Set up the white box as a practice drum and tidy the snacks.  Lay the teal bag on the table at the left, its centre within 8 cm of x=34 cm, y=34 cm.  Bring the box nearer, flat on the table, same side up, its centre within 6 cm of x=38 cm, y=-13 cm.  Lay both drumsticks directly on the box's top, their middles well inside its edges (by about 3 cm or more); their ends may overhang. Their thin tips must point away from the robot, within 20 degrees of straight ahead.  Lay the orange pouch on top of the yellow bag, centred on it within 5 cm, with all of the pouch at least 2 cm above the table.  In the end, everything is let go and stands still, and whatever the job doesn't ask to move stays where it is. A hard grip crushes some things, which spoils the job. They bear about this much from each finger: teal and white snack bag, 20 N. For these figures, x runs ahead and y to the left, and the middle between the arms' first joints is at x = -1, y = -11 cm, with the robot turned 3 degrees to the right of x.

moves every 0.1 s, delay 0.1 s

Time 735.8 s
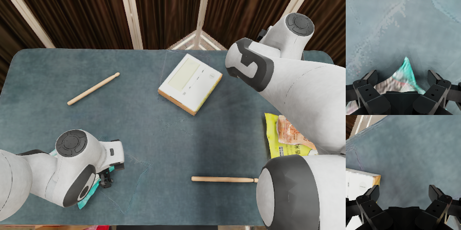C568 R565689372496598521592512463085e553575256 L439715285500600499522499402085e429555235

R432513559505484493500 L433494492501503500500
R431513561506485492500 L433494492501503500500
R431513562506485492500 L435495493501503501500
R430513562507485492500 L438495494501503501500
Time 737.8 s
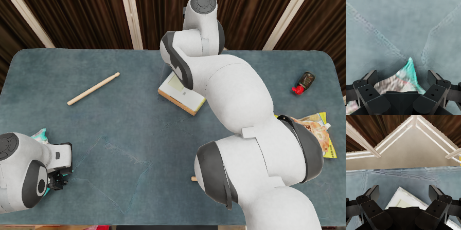C568 R521696406499595532600502497085e538606272 L407713284500600500517500401085e419554230

hold
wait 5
R500512499 L506488498
R500525499 L512476498
R500534500 L512449500
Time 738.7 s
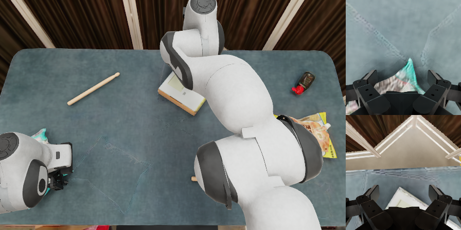C568 R521697405499595532600502497085e538607273 L408713284501600499518499402085e423553226

R500540501 L506425500
R499535504 L501418520502498502500
R499528506 L499420540503494503500
R498520504 L503443566503490503500
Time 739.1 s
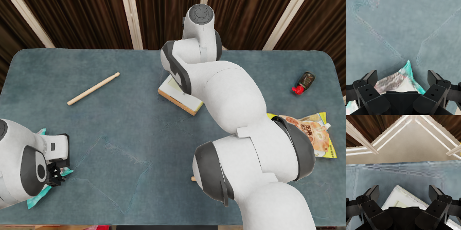C568 R521708404500595530600501497085e538612274 L410693287501600499520499402085e433549214

R498514502501500501500 L508468585501486501500
R496508493496500500500 L510490597499485500500
R494505484492500500500 L508504603497484499500
R491503471487501500500 L505512607497483498500
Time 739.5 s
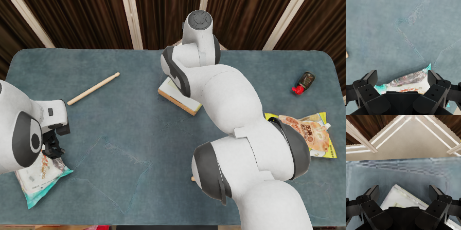C568 R521712402501596527600500496085e538614274 L414679310498600503533504406085e434550214

R489501461483502501500 L503515610497483497500
R486499450481502501500 L503514610497483497500
R484497441481503502500 L503511610497483498500
R482496435485503502500 L502509602498484500500
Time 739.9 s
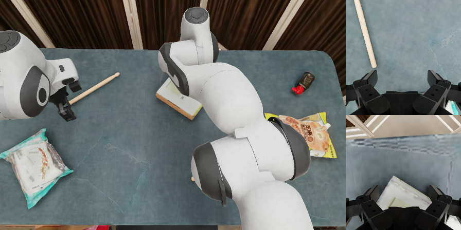C568 R519714391502600510600499494085e537611273 L418680338501600501548501412085e424556235

R482496428489503502500 L499508593498486501500
R481495421492502502500 L496509571499489502500
R481494417495502502500 L493509552499492502500
R481493415498502502500 L490509533499495502500
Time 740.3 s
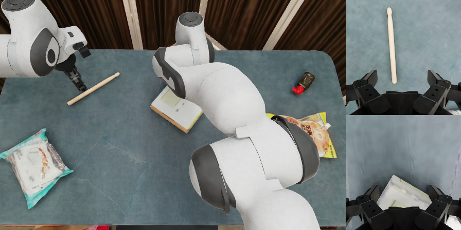C568 R514714375501600501600499491085e535600269 L421680359502600501558499418085e419564249

R483493414 L488508520499497503500
R484493413 L487507513500497503500
R485492413 L488506510500498504500
R486492414 L489506509500498503500
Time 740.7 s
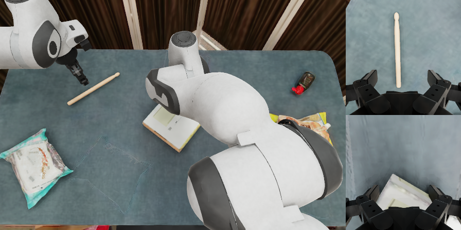C568 R508715356501600500599499490085e533586261 L420680361503600500559498419085e419567253

R486492416 L489506509500498503500
R487492419 L491506508
R488493422 L494506507
R492492437 L497504505
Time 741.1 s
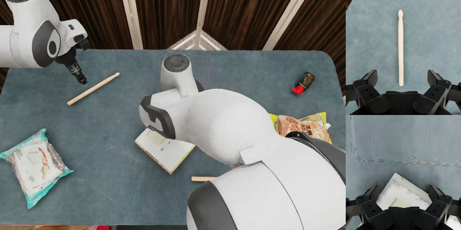C568 R503714336501600499599499490085e532576253 L418681363500600500560500420085e418568254

R496492450 L499502502
R500493467
R503494479 L500498499
R503495486 L500497498
